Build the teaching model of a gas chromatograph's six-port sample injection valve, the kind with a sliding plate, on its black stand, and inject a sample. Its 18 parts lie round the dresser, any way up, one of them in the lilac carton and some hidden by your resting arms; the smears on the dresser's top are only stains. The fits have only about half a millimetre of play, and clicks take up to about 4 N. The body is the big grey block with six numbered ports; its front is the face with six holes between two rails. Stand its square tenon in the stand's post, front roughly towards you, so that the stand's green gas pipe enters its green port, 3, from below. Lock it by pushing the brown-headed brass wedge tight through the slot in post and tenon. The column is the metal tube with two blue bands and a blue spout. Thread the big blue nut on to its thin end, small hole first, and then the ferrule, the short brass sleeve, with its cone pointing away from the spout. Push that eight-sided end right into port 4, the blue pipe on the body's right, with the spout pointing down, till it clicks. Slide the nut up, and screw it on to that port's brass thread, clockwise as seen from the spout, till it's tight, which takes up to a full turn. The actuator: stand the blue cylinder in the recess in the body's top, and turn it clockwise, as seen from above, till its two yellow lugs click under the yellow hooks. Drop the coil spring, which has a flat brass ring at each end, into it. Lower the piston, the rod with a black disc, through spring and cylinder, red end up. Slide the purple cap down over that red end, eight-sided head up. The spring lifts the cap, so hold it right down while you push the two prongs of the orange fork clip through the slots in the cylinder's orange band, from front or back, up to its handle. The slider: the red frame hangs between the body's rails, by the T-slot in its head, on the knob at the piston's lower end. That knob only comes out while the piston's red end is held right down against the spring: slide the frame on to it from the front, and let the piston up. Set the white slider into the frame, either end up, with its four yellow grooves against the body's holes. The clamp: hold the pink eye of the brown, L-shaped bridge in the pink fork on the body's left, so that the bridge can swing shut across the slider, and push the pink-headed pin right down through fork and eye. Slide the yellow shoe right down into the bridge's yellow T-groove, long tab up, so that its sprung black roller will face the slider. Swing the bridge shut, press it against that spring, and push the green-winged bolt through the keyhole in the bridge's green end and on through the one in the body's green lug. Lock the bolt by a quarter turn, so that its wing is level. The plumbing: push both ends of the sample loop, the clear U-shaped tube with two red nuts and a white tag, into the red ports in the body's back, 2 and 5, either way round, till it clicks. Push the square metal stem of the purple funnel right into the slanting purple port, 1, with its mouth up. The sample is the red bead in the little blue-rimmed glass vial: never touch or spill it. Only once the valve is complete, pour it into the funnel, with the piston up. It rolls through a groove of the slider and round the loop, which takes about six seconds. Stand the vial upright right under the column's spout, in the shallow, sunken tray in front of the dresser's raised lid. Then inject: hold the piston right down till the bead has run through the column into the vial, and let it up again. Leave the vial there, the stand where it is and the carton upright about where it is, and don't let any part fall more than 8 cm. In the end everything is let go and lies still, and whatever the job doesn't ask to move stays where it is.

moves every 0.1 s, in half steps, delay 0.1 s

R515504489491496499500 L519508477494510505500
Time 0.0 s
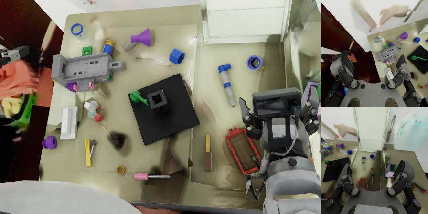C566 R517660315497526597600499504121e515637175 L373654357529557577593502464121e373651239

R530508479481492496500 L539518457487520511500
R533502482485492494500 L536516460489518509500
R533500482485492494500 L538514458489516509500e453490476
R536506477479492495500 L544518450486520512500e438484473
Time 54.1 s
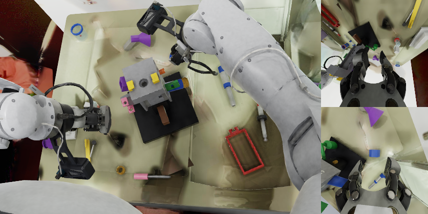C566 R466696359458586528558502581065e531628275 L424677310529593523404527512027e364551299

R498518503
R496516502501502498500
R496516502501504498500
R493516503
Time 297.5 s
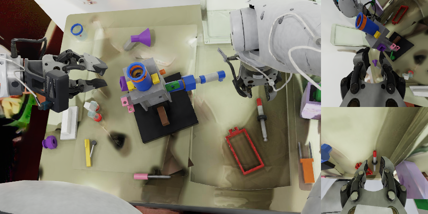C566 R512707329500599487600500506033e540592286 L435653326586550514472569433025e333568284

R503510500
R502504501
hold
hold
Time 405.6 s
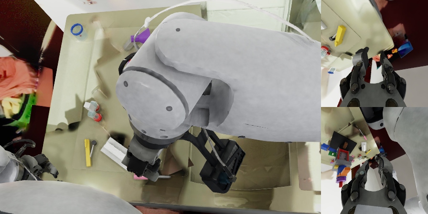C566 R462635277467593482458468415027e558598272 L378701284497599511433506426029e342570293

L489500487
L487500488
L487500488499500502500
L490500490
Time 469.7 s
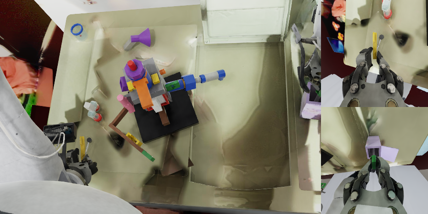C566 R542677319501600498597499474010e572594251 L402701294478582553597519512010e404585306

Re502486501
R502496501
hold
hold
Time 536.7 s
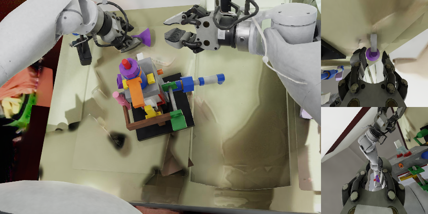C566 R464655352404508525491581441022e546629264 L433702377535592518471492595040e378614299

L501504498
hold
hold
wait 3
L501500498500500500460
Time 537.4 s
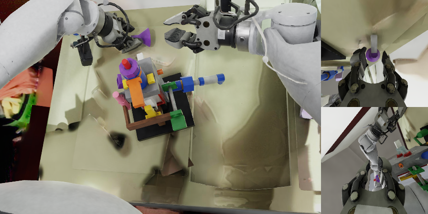C566 R464655352404508525491581441022e546629264 L433703377535592518471492595040e378615299

L501500498502500501460
L503500500502500501473
L500500500500500500482
L499500502500500500482
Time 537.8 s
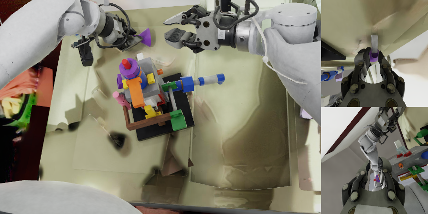C566 R464655352404508525491581441022e546629264 L434703377534592519472491595019e378615299

L499500502500498500482
hold
hold
hold
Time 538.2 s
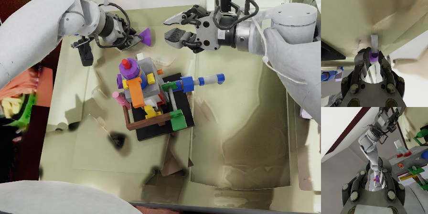C566 R464655352404508525491581441022e546629264 L434703377534592519471491595019e377615299

hold
L488466489500502500490
L475430480500504500490
L458446472501506498490
L451480462504508498490
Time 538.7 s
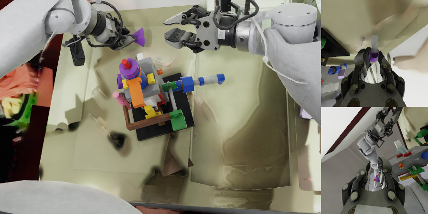C566 R464655352404508525491581441022e546629264 L430696374534592518473492596019e368614298

L442502451500508500490
L465502470
L468500472500506500490
L463498463501508498490
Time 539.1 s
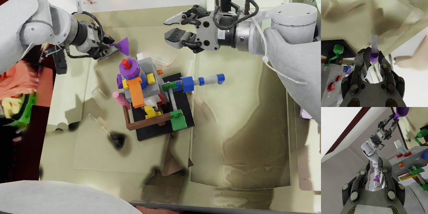C566 R464655352404508525491581441022e546629264 L421694367535592517477491597019e355613293

L449502461502506501490
L462502470502506501490e461502472
L478508476e476506478
L483514483
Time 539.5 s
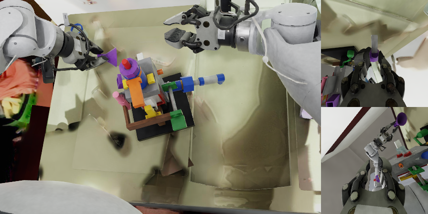C566 R464655352404508525491581441022e546629264 L413695360535592516481490598019e347612288

L483514485500502500490
L485512489500504500490
L490510490
L491508491
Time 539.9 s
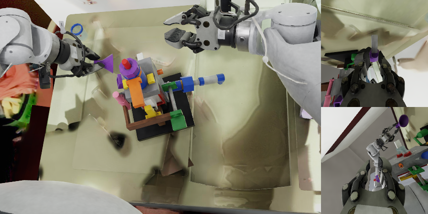C566 R464655352404508525491581441022e546629264 L410698357536592516483490598019e344613286

L491508491
L491508491
L491508491501502498490
L495504496
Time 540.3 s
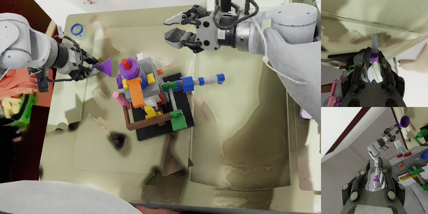C566 R464655352404508525491581441022e546629264 L408699356536592515483490598019e343613284

hold
hold
hold
L500506500
L500512500
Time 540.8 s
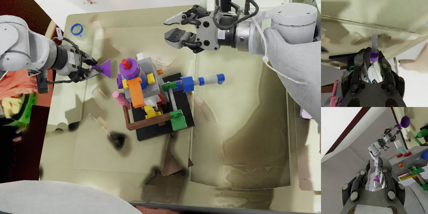C566 R464655352404508525491581441022e546629264 L407700355537592516484490598019e343613284

L500516497
L501510498
L500504500
hold
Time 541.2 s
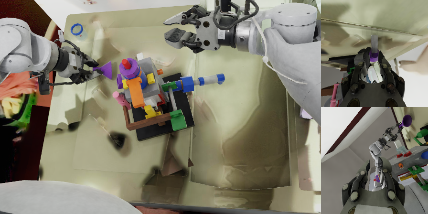C566 R464655352404508525491581441022e546629264 L407702355537592515484490598019e343614284

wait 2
L500500500500502500514
L500500500500502500513
L500500500500500500511
hold
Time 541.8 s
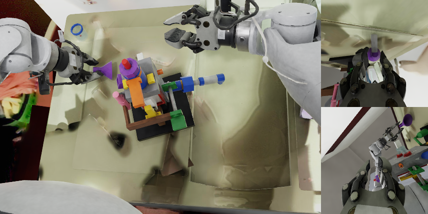C566 R464655352404508525491581441022e546629264 L407702355537592515484490598030e343614284

hold
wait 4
L488468496
L475436490
L478450499
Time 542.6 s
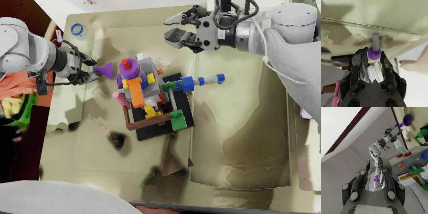C566 R464655352404508525491581441022e546629264 L406699354537592514484491598031e342613283

L493482503
hold
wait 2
L503500500494502515509
L504500501491504530509
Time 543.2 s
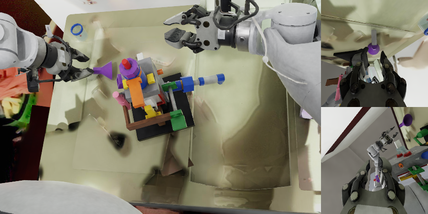C566 R464655352404508525491581441022e546629264 L404695354534593514484491598032e340610283

L517494507491504533506
L513494507491504533500
L510496507489504532500
L509496509488502533500
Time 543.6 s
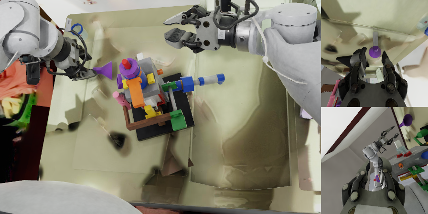C566 R464655352404508525491581441022e546629264 L405694354511599506489495599039e349610291

L510496507490502535500
L513496507491504533500
L506498505496502519500e547482527
L502500504e515484513
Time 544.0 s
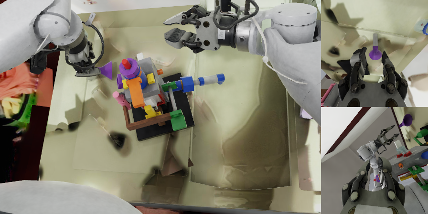C566 R464655352404508525491581441022e546629264 L407694354489599498492501600039e362609298

L491498506
L495500504
hold
hold
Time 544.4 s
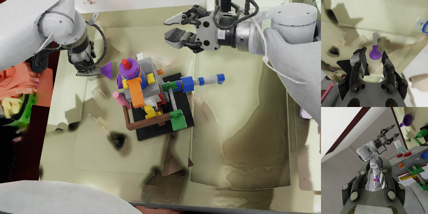C566 R464655352404508525491581441022e546629264 L407694355487599499492500600039e364608300

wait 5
L500514500
L497524500
L495528496
L498518496e507488507
L498514496e506484509
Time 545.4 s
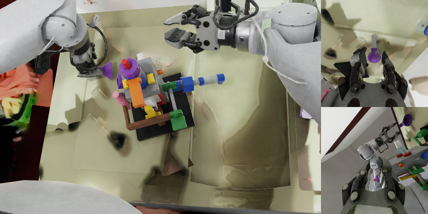C566 R464655352404508525491581441022e546629264 L406698355488599499491500600039e365608299

L495510504
L494514501
L498516499
L498518496
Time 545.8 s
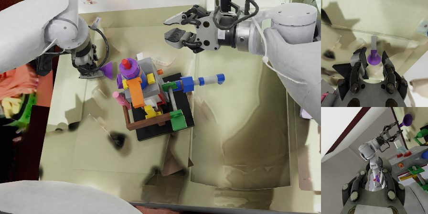C566 R464655352404508525491581441022e546629264 L406700355487599499491500600039e366607300

L498514496
L500508497
L500504497e504492505
Le504492505
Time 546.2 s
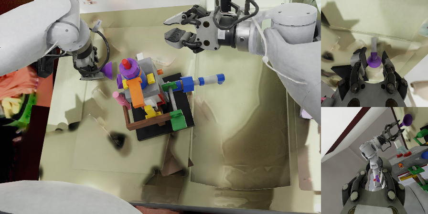C566 R464655352404508525491581441022e546629264 L406702355487599499491500600039e367608300

hold
hold
hold
L501500498500500500460
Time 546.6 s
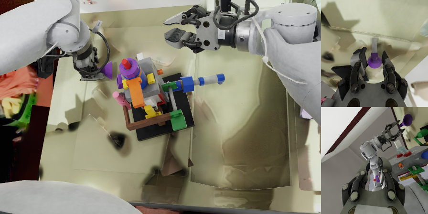C566 R464655352404508525491581441022e546629264 L405702355487599499491500600039e367607301

L501500498500500500460
L501500498500500500474
L500500500499500502483
L500500500499500502483
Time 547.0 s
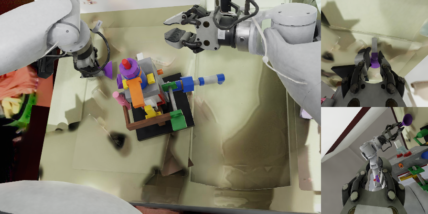C566 R464655352404508525491581441022e546629264 L406702355487599499491500600018e367607301

L500500500500500500483
hold
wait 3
R512500479500502503500 L501470496501500496490
R525498462 L502440494501500491490
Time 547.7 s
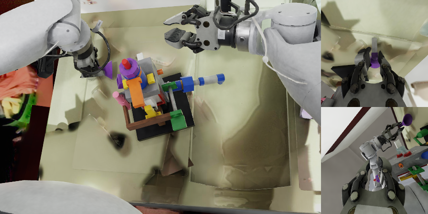C566 R464655352404508525491581442022e546629263 L406702354487599498491500600018e366606301

R532502459499502504500 L503436500504500491490
R536500454501504506500 L509456494505500479490
R539500442501504506500 L512472484503500468490
R529504459 L501484488502498480490
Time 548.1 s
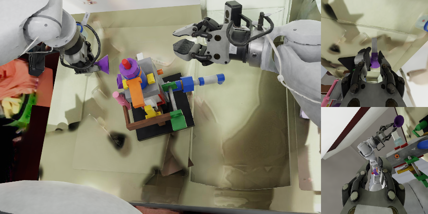C566 R470654343404504527487581442022e553630254 L408692353500600501491499600018e356602298

R531504461499504502500 L503486485502500480490
R535496449501504506500 L514480481505500469490
R528502461 L502486487502498480490
R528504458499502504500 L503486485502498480490
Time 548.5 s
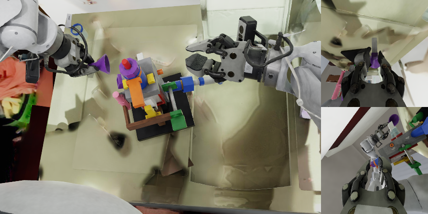C566 R476654334404501529483580443022e559628245 L409688350517598504490498599018e346601293

R533496447501504506500 L514478481506500467490
R528504458 L501486486504500478490
R522504456496504505500 L502488484502500480490
R521498444496506509500 L514478481505500469490
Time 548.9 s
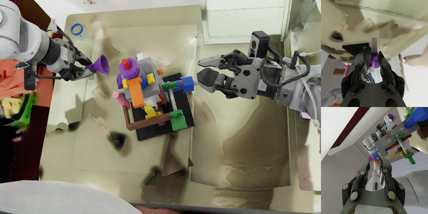C566 R481654326405498532479580443022e564625237 L411685348534594507489497599018e338600286

R517508426491506509500 L506478477504498464490
R511510424489506509500 L508478476504498464490
R483514438481506509500 L508478476506498465490
R460516454477508511500 L508478476504498464490
